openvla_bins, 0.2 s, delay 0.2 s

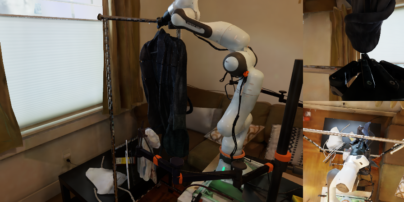R 49 -507 1385, -51 22 83, -82 18 -54, 5. Camera 1098, 0 -95 -31

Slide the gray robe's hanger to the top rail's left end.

116 132 115 128 128 128 0
